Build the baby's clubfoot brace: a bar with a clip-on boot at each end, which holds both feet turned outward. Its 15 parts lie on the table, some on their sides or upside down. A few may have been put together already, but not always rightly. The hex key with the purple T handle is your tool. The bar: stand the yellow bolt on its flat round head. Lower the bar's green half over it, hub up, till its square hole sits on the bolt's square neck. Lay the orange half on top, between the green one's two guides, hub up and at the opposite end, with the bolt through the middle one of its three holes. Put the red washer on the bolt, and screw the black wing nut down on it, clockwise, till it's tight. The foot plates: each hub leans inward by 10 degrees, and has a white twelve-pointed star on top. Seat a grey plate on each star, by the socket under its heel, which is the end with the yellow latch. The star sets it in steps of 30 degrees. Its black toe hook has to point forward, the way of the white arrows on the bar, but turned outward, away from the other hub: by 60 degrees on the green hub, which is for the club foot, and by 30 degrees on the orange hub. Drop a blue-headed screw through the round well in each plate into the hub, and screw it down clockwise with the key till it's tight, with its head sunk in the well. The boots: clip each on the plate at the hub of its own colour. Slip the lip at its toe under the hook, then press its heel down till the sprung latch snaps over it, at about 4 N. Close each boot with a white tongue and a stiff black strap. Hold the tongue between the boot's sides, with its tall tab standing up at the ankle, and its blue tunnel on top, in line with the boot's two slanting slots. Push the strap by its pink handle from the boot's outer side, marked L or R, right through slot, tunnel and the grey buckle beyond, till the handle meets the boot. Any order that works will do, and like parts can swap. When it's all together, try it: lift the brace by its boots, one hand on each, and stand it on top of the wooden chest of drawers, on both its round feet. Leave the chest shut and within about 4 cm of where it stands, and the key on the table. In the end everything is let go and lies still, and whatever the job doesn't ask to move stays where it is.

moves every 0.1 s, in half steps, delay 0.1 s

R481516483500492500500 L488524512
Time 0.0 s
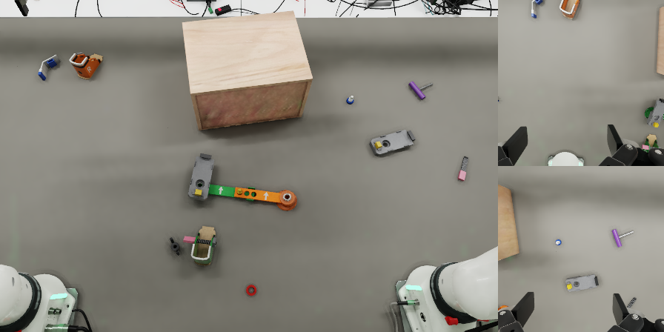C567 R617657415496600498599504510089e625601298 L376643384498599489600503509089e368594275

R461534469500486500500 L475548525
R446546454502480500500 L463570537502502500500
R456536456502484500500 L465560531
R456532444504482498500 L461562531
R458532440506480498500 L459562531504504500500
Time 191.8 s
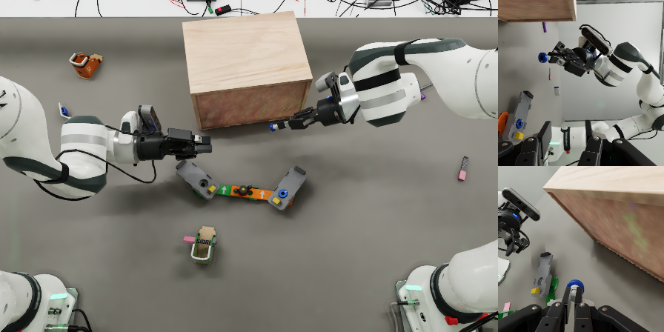C567 R520723370412547498532563571009e619604303 L478710348600499504499400499042e383604295

R424450439499496538491
R426452443499496538491
R422456443499496538491
R420458445499496540491
R422462447499496538491
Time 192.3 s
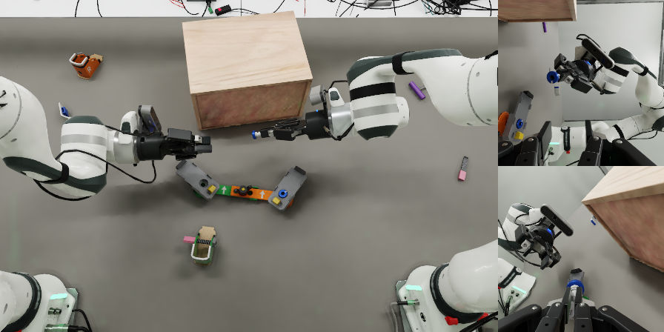C567 R507716359404527498518568571009e618605304 L478710348600499504499400499042e383604295

R439470462497496530491
R445474468497498526491
R451472472497498524491
R451470472499498524491
R455472472499496522491
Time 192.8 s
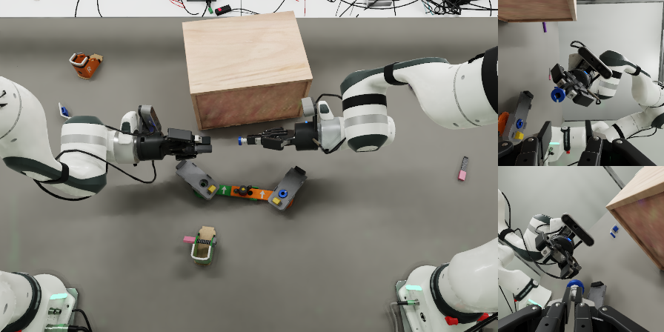C567 R499714353401513498508570571009e617608308 L478710348600499504499400499042e383604295

R459474477499496518491
R465474481497496516491
R467474485497498516491
R467472485499498516491
R465474485499498516491
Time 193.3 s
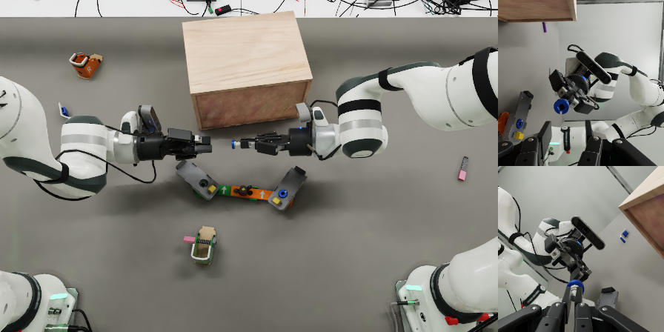C567 R496712350400507498503570571009e616609310 L478710348600499504499400499042e383604295

R467476485500496514491
R472478489498496512491
R476478493498496510491
R478478497500498510491
R478478497500498510491
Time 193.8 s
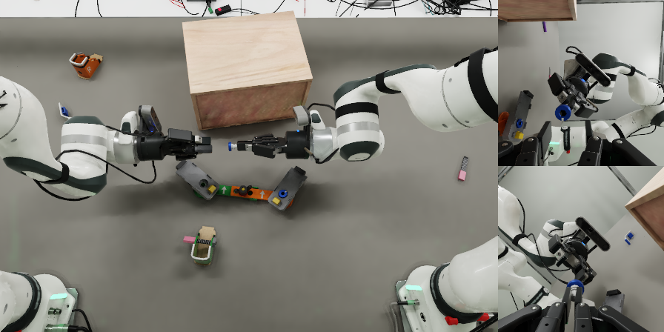C567 R494712349400504498502571571009e615610311 L478710348600499504499400499042e383604295

R478478497500498510491
R478480497500498508491
R482484499500498506491
R488490500
R494494500
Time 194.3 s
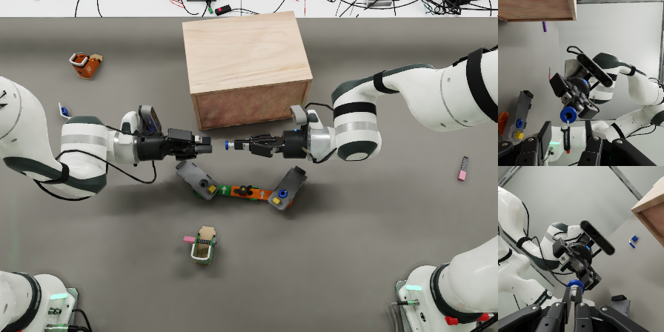C567 R492710348400501497499571571009e615610312 L478710348600499504499400499042e383604295

hold
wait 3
L512498500
L524500501500502502500
L526500501
L530500507
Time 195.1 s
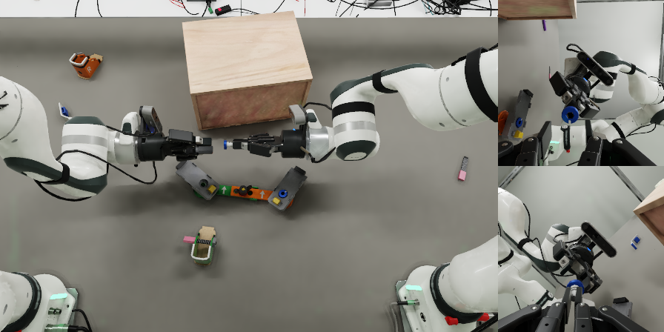C567 R491709348400500497498571571009e615611312 L479709347600499503499400499042e384604295

L532500511
L531502515
L531504517
L533506517498498502500
L531506519
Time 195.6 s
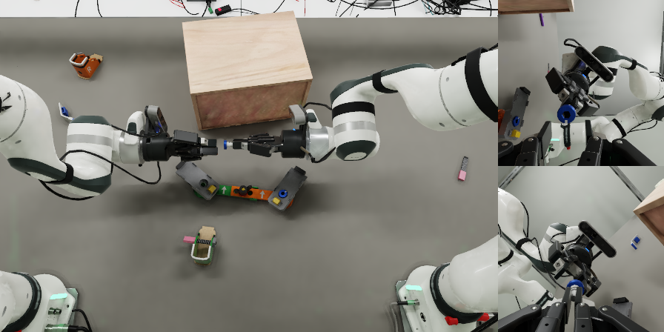C567 R491709348400500497498571571009e615611312 L482709346600500500500400497042e385604294

L529508519496496502500
L527510521494496502500
L527512521494494502500
L525512521494494502500
L523510521494494502500
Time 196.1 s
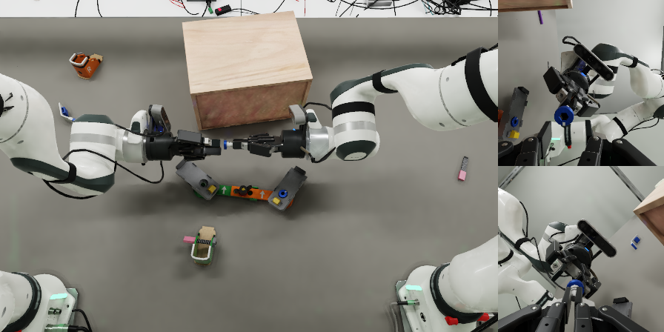C567 R491709348400500497498571571009e615611312 L484708346600500499500400496042e385604294

L521510523494494500500
L519508523494492500500
L517510523494492500500
L517508523494492500500
L515508519494494500500
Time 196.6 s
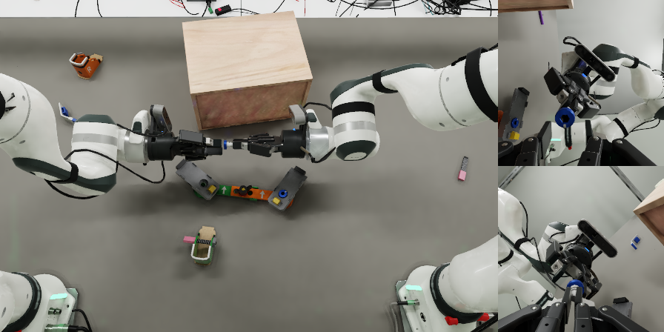C567 R491709348400500497498571571009e615611312 L485709347600500501500400497042e386605295

L511506514
L506504510
L500500506
L496498502
L496496500
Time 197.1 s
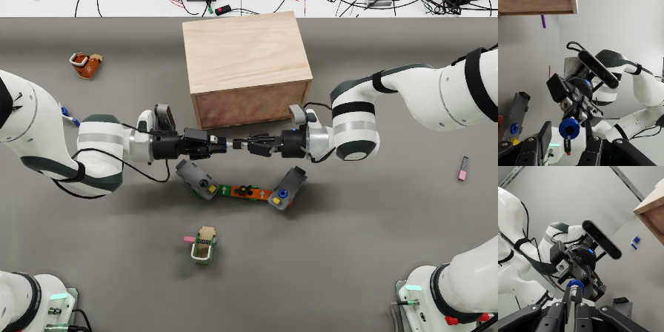C567 R491709348400500497498571571009e615611312 L487710349600500502500400499042e387606296

L496496500
L496496500
L496496500
L496496500
L496496498
L498496498
L498496496
L498496496
L498496496500500500460
L498496496500500500460
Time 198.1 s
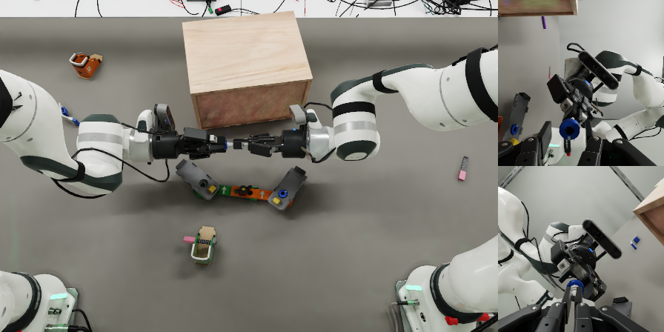C567 R492709348400501497498571571009e615611312 L487710349600500502500400499042e387606296

L498496498500500500460
L498498498500500500473
L496498498500500500477
L498498498500500500477
L496498498500500500477
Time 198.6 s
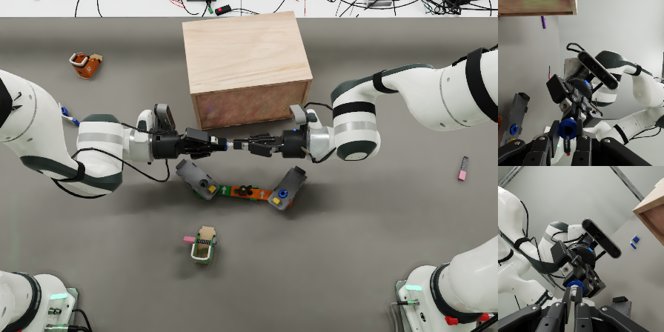C567 R492709348400501497498571571009e615610312 L487710349600500502500400499023e387606296

L498498498
L498498498
L498500498
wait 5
R500502502498500500515
R500502502498500500515
R500502502498500500515
R500502502498500500505
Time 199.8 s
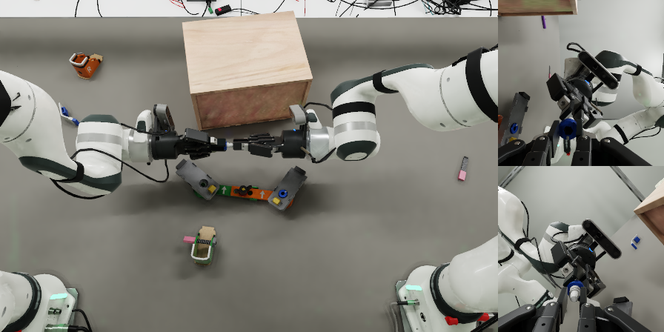C567 R492709348400501497498571571024e615610312 L486710348600500503500400500023e386606296

L502496502
L504496502
L504496502
L504498500
hold
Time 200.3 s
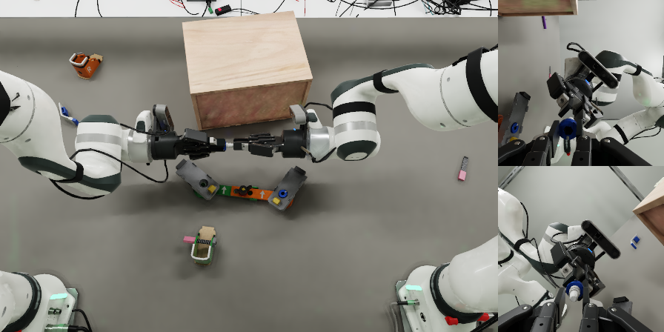C567 R492709349400501497499571570024e616610312 L486710348600500502500400499023e386605295

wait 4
R518500501 L484500501
R538500501 L466500501500500502490
R562504508496498496506 L458506499500500512490
R584506513490498492506 L452512492499502522490
R593506521483498483506 L461518483499504532490
R597506527479500479500 L471518479499504538490
R589504523479500477500 L479516475499504538490
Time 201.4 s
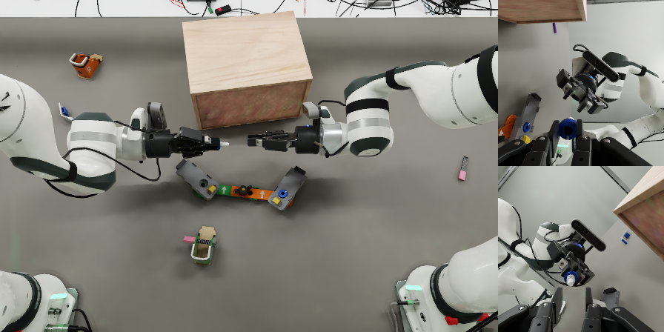C567 R504712354400505498503577564030e619609310 L481712350599511505511401500023e384603291

R585508523477500473500 L485518471499504538490
R585514523477500471500 L489522468499506540490
R581516523477500471500 L487524470499506538490
R583516527477502473500 L487524474499504538490
R587518529475504471500 L487526476499504540490
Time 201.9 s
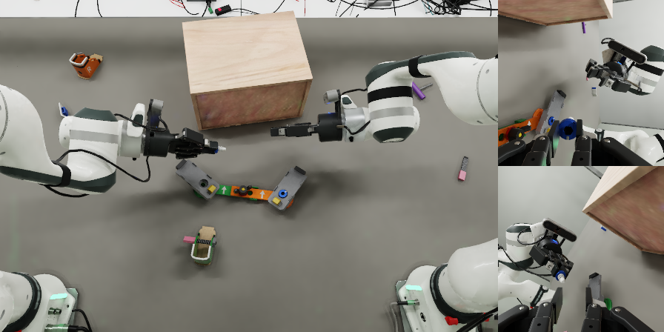C567 R519714362402520497516585550030e622604304 L480716348594533505533406500023e383598282

R583518529477504473500 L487524478499504538490
R583518531477506473500 L489522480499504538490
R583518533477508473500 L491522484499504538490
R579518533479508473500 L492522488499504538490
R579516537479508473500 L494522490499504538490
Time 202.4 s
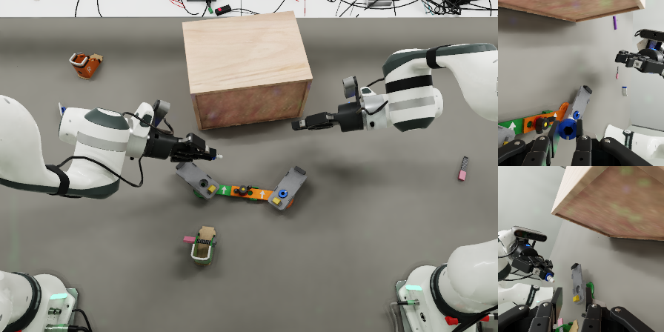C567 R535719368406534497532589533030e625602301 L478720345584555504555416502023e383596277

R581516541479508473500 L494522492499502538490
R577516541479508473500 L494520494499502536490
R579516543479510473500 L494520494501502536490
R580516545479512473500 L494522494501502538490
R575516543481512475500 L496520494501502536490
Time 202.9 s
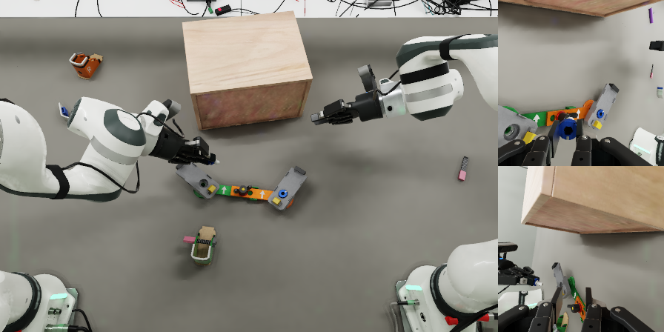C567 R550722376413548497547587516030e627602299 L476724343568573503573431503023e385596274

R579516543481514475500 L498520494501500536490
R581518543481514473500 L498522494501500536490
R577516541481514473500 L496524494501500534490
R578516545481514473500 L494528494501502534490
R578518547481516473500 L490534492499502536490
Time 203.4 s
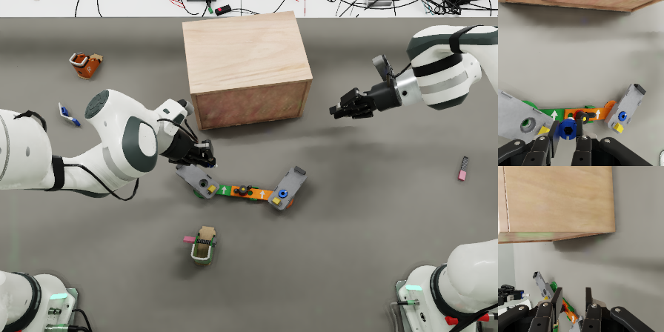C567 R565725384421561497561579499030e629602300 L476726342551586504586449503023e386596273

R576518545483514475500 L488538494499500536490
R576522547483516475500 L488540496499500538490
R578526549483516475500 L488544496499500538490
R574528549483516477500 L490544496497502536490
R574532553483518477500 L492542498497502538490
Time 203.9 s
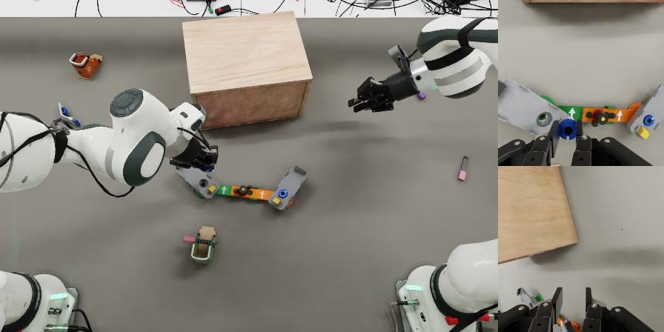C567 R580727391431573498572567481030e630602301 L474729340530595504595469504023e388597273

R576536555483518475500 L494542502497502540490
R572536553485518475500 L496540504497502538490
R572536555485518475500 L498540506497502540490
R574536557485520475500 L496542508499502542490
R570536555487518476500 L494542510499500540490
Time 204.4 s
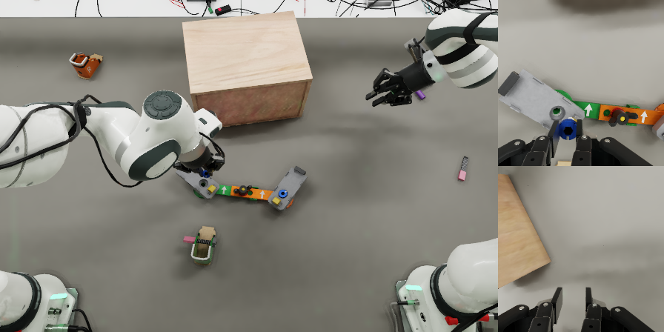C567 R596730399442582498576553463030e632604304 L473733337509600502599491504023e392598275

R572536557487518476500 L494542512501500542490
R574538559487520474500 L492542512501502542490
R570536557489520474500 L492540514501502542490
R572536559489520474500 L495534518497534532490
R574536559491522474500 L495528522493566522490
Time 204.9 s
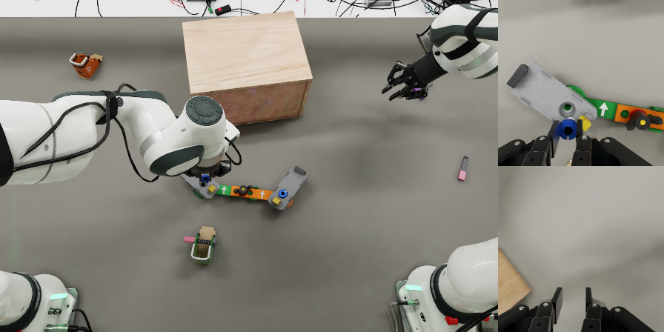C567 R610734407455589499576538448030e633607309 L472737335489599501599511502023e398602278

R572536557491520476500 L493524524491584516490
R576536557491520474500 L489518522488596514490
R578538559491522474500 L489516518486602511490
R574536557493522474500 L489514518486600511490
R576536559493522474500 L489516520486602510490
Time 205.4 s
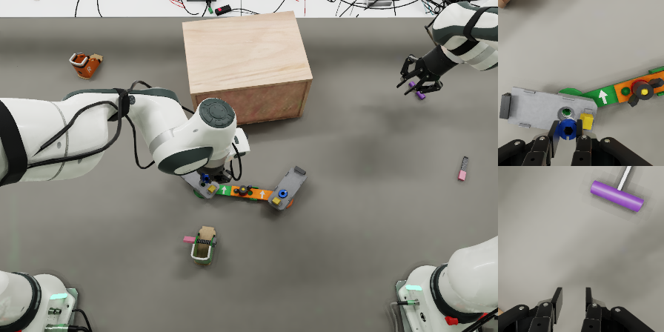C567 R625737415468595499571523433030e633611314 L473737336486599501583512446023e400603280

R578536559493522474500 L489516518486604510490
R576536559495520474500 L489516518486600510490
R578536559495522474500 L489516516486602511490
R578536559495522472500 L489518516486602511490
R572536557497520474500 L491518516488596512490
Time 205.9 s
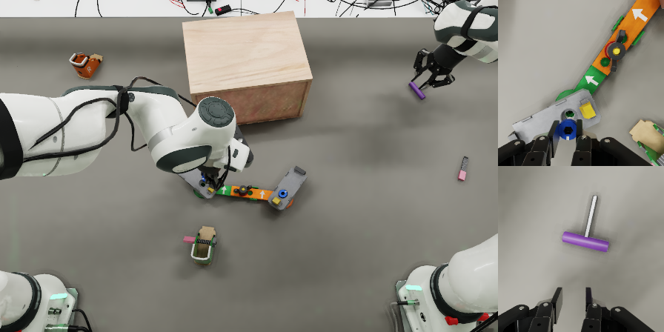C567 R640740423482598500560511421030e632616320 L472737336486599501534506406023e398603282

R552530546497514480500 L493518516490570510490
R545528540499510482500 L493518516494542508490
R541526535499508484500 L491518518498522508490
R539522531499508484500 L491518518500514508490
R535522529499506484500 L491520518500510508490
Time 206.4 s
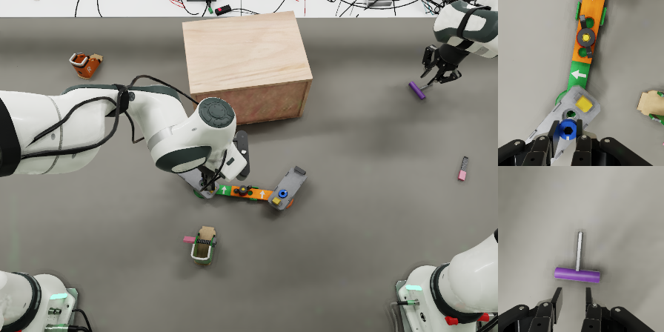C567 R649743428491600500552505415030e631621324 L472737336486599501508503400023e398604283

R531520527498506486500 L493520516500508508490
R527520523498504486500 L496518514500506506490
R525520521498502488500 L500512510
R523520521498502488500 L500506506
R523520521498502488500
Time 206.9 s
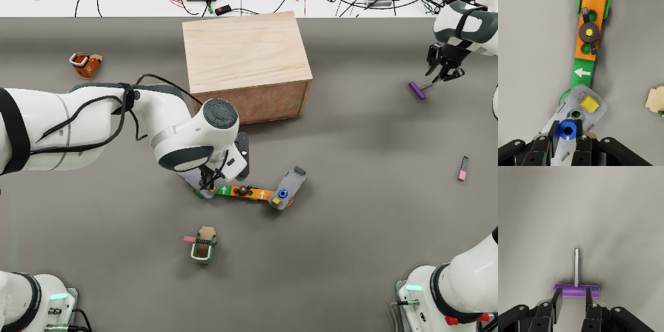C567 R653744431495600500547503412030e631623326 L472740338483598502504503400023e399605285

R521518519498500490500 L498496500
R515518515498498490500 L498494498
R512516512498498492500 L498496498
R508516510498498492500 L496496498
R506514510498496492500 L496496498
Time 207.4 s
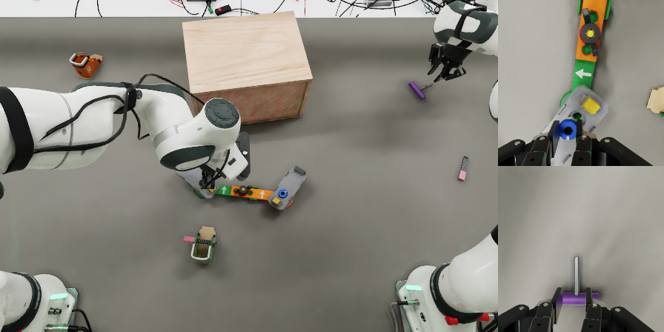C567 R655744432497600501545502411030e631624327 L472740338483598502504503400023e400605285

R506514508498496494500 L496496498
R508514508498496494500 L496496498
R506514508498496494500 L496496498
R504510506 L496496498
R502506504 L496496498
